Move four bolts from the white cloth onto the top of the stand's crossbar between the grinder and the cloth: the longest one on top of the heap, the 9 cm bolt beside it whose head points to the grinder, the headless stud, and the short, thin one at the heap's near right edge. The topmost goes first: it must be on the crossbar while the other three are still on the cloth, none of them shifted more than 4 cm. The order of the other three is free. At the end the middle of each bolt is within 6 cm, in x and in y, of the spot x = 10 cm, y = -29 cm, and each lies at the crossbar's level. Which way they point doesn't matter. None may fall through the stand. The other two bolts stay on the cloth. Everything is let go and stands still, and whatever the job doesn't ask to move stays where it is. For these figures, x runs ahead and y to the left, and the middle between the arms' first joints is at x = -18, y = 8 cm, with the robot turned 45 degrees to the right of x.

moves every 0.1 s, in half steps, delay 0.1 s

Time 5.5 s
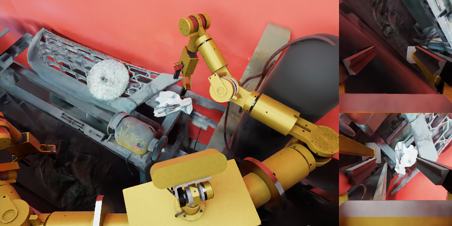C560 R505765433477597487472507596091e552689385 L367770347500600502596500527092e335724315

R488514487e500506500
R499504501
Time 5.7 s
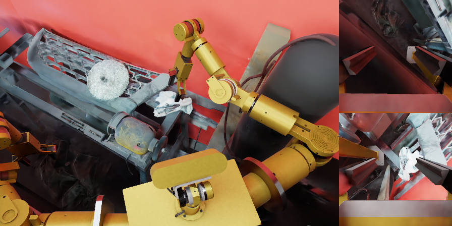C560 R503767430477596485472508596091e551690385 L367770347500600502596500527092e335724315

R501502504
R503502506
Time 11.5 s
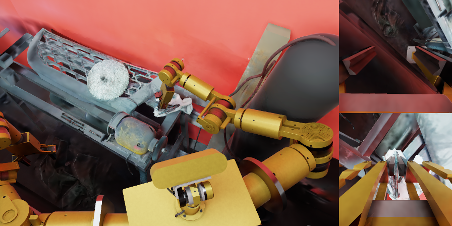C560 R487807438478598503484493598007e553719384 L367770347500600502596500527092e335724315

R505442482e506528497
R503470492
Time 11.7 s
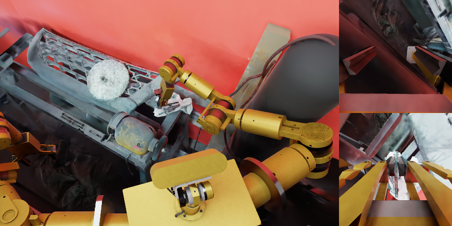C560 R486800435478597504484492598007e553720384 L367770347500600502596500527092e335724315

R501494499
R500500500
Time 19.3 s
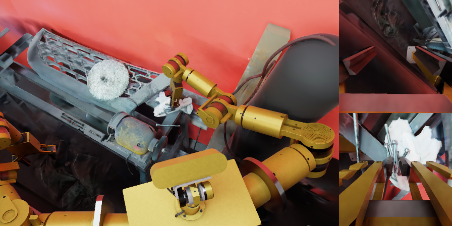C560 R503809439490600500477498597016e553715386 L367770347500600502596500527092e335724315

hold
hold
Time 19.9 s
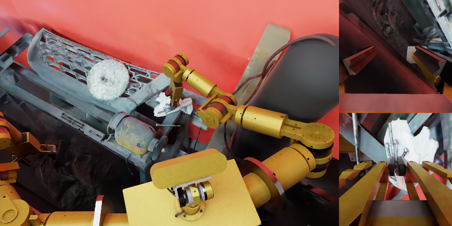C560 R503809440490600500478497597007e553716386 L367770347500600502596500527092e335724315

R501500499500500500494
hold
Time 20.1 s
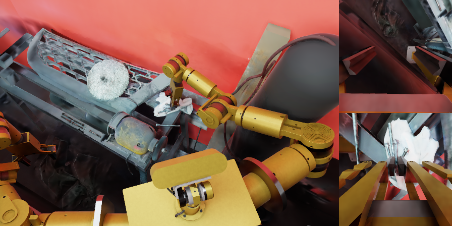C560 R503809440490600500478497597007e553716385 L367770347500600502596500527092e335724315

R500480500
R500458500
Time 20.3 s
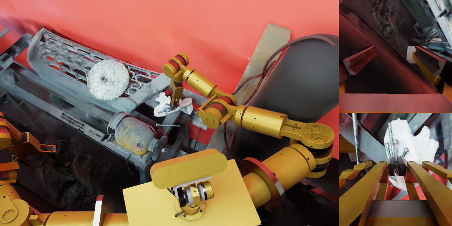C560 R504809439491600499478499597007e553716385 L367770347500600502596500527092e335724315

R493446490
R488438481
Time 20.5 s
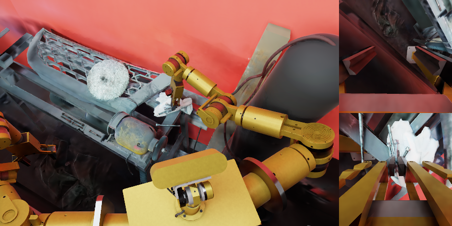C560 R504802438491600499478499597007e553716385 L367770347500600502596500527092e335724315

R492466491
R500496500
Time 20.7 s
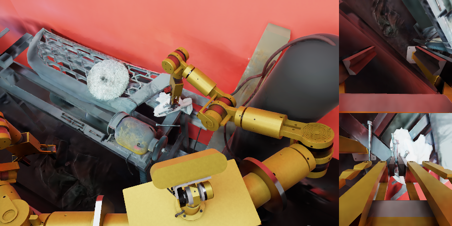C560 R502798436490600500477498597007e552716385 L367770347500600502596500527092e335724315

hold
hold
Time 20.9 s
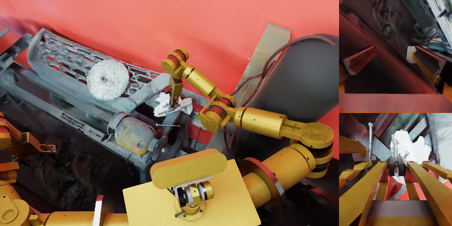C560 R502798436490600500477498597007e552717385 L367770347500600502596500527092e335724315

hold
R497500497500502500494e501498501
R491502484497510500494e503510500
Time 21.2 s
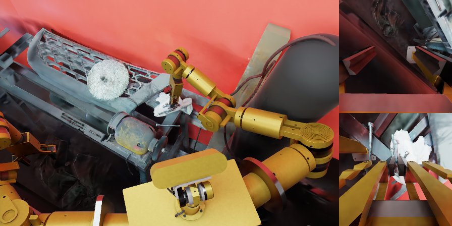C560 R502798435490600499480499598007e552717385 L367770347500600502596500527092e335724315

R484508466496516501494e504528496
R479514449496518501494e506546489
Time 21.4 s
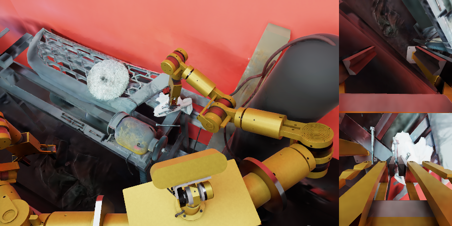C560 R499798431490599498487500599007e553721384 L367770347500600502596500527092e335724315

R472520421493518501494e509554486
R473522407492514500494e510552485
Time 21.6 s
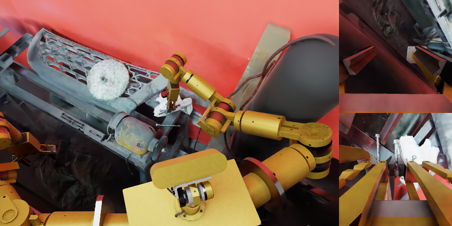C560 R497799424489599497493503600007e553725383 L367770347500600502596500527092e335724315

R479524402490508498494e509546483
R487522411492504497494e507538485
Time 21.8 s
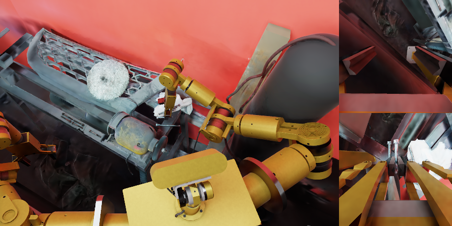C560 R494801414489599493497506600007e554729381 L367770347500600502596500527092e335724315

R494514445e504524490
R499508479e502510496
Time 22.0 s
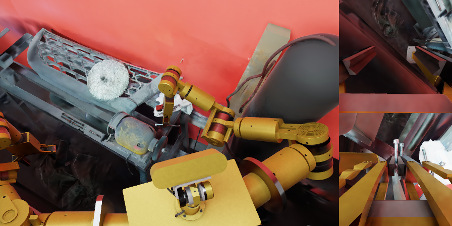C560 R493803407490599492497508600007e555732380 L367770347500600502596500527092e335724315

R502502496
R500500500
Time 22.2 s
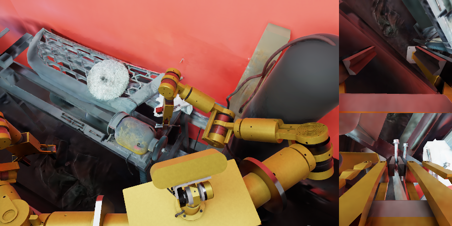C560 R493803406490599492497508600007e555733380 L367770347500600502596500527092e335724315

hold
hold
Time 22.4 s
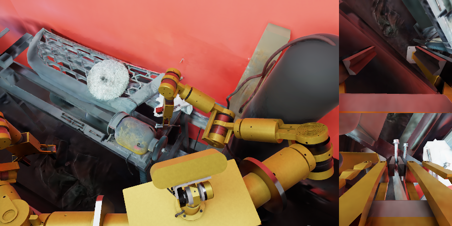C560 R493803406490599492497508600007e555733380 L367770347500600502596500527092e335724315

R500514500e501504499
R500538500e504514493
R501544499e503516492
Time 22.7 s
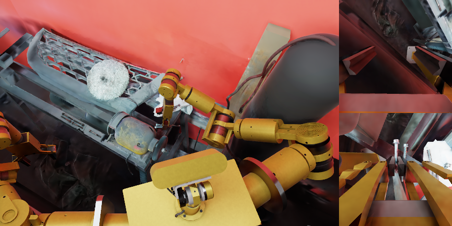C560 R493806407489599492497508600007e555734379 L367770347500600502596500527092e335724315

R503526497e500508494
R502506496
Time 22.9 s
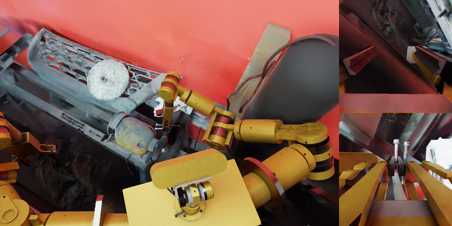C560 R494810407490599492497508600007e556736378 L367770347500600502596500527092e335724315

hold
hold
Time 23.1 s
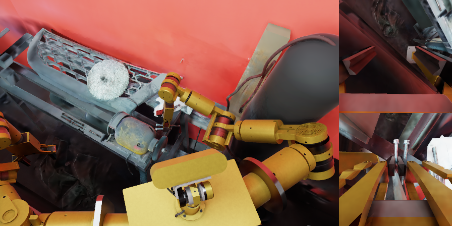C560 R494810407490599492497508600007e556736378 L367770347500600502596500527092e335724315

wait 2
R500500500497500500514
R499500501497500500510
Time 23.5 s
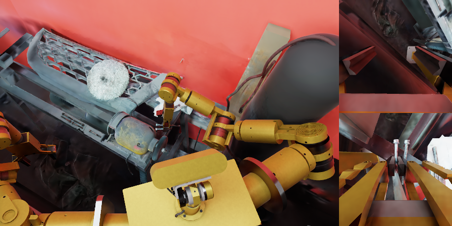C560 R494810406490599491497509600008e556736379 L367770347500600502596500527092e335724315

R500500503500500500508
hold
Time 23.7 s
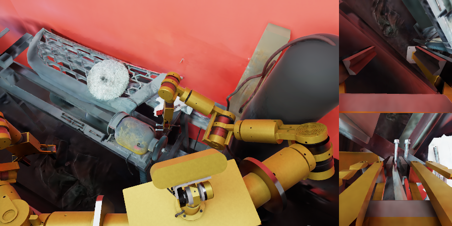C560 R494810406490599491497509600016e556736379 L367770347500600502596500527092e335724315

hold
hold
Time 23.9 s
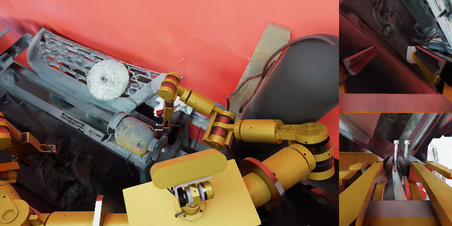C560 R494810406490599491497509600016e556736379 L367770347500600502596500527092e335724315

R500480500
R500460500
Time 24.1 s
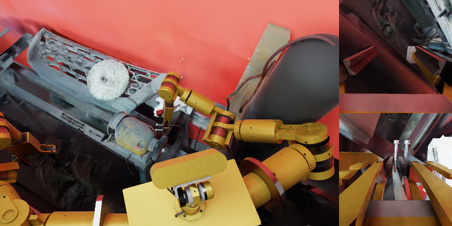C560 R494809406491599491497509600016e556735379 L367770347500600502596500527092e335724315

R497444514
R499438525
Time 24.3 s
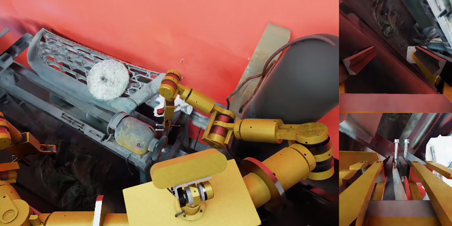C560 R494804407490599491497509600016e555732380 L367770347500600502596500527092e335724315

R499460520
R498486510
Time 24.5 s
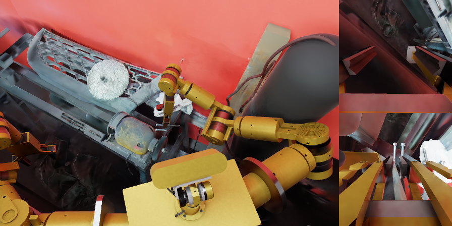C560 R493798410490599491497508600016e554729381 L367770347500600502596500527092e335724315

hold
hold
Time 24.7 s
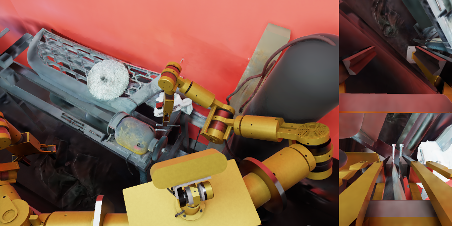C560 R494798409490599491497509600016e554728382 L367770347500600502596500527092e335724315

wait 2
R498502504501498501500e500498500
R494504520503492503500e498492504
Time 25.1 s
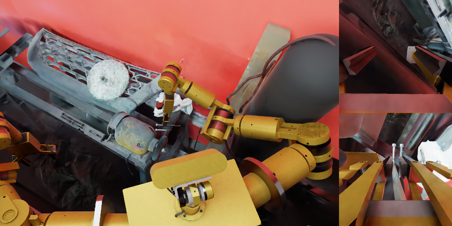C560 R494798409490599491496509600016e554728382 L367770347500600502596500527092e335724315

R488506539506484503500e497478508
R487510553508476503500e496472510
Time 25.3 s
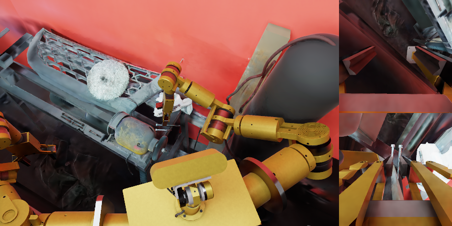C560 R492800413489599492490507599016e554726383 L367770347500600502596500527092e335724315

R488508563511472506500e497470511
R491508563511472506500e497470511
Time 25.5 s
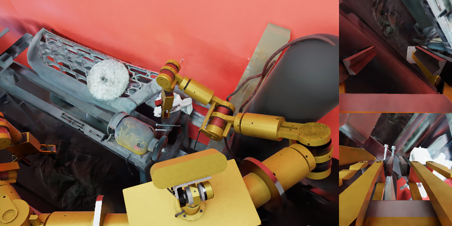C560 R491801420487599495478502598016e553723384 L367770347500600502596500527092e335724315

R493510559511470503500e496468510
R494508549511472503500e497468508
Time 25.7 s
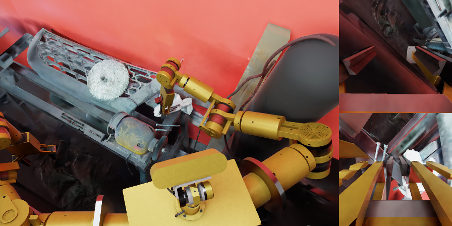C560 R490803426486599498466498594016e553720385 L367770347500600502596500527092e335724315

R498504541508480503500e498478507
R498506521504488502500e498484504
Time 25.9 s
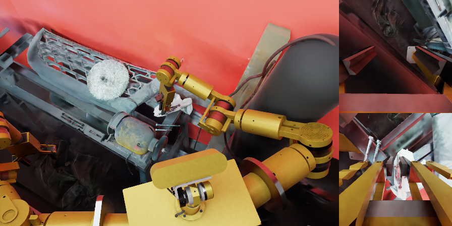C560 R489803430485599500459494591016e553718385 L367770347500600502596500527092e335724315

R500500508e499492501
hold
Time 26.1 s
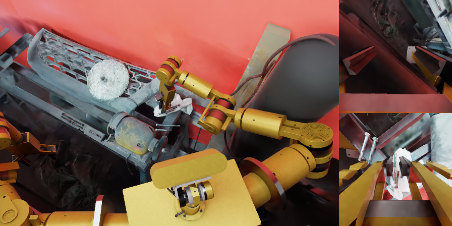C560 R490804432485599500457493590016e553717386 L367770347500600502596500527092e335724315

hold
hold
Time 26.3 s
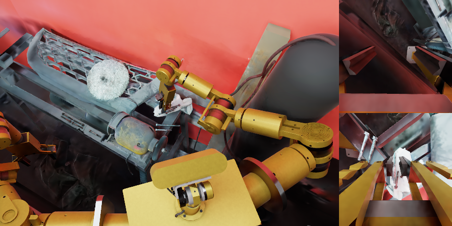C560 R490804432485599500457493590016e553717386 L367770347500600502596500527092e335724315

hold
R499516499e500498500
R496546496499502499500e499494501
R499552493497504497500e498490504
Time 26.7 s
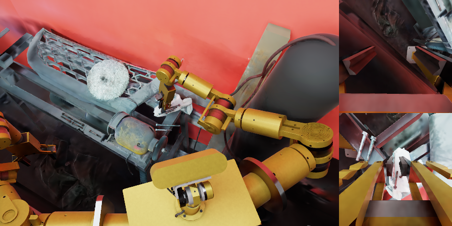C560 R489808432485599500458493590016e553717386 L367770347500600502596500527092e335724315

R506528497e500494503
R506506503
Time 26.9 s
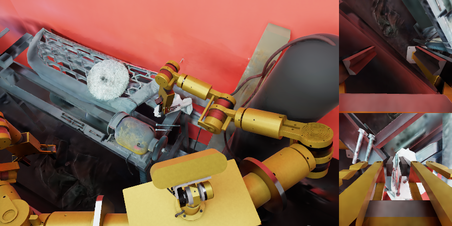C560 R489811431486599500458494591016e552716386 L367770347500600502596500527092e335724315

hold
hold
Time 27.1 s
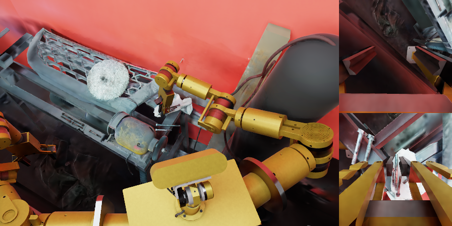C560 R489811431486599500458495591016e552715386 L367770347500600502596500527092e335724315

hold
hold
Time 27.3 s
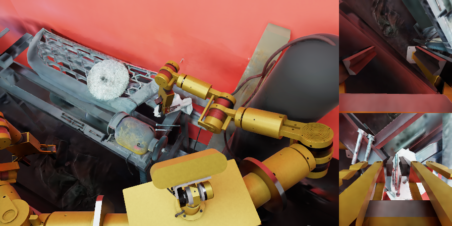C560 R489811431486599500458495591016e552715386 L367770347500600502596500527092e335724315

R502500496500500500484
R503500494500500500484
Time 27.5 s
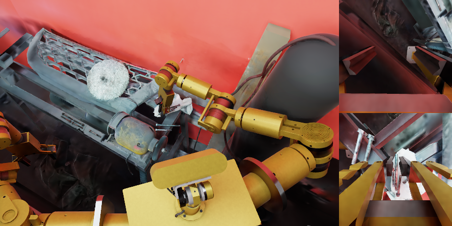C560 R489811431486599500458494591007e552716386 L367770347500600502596500527092e335724315

R502502496500500500493
R500504497500500500493
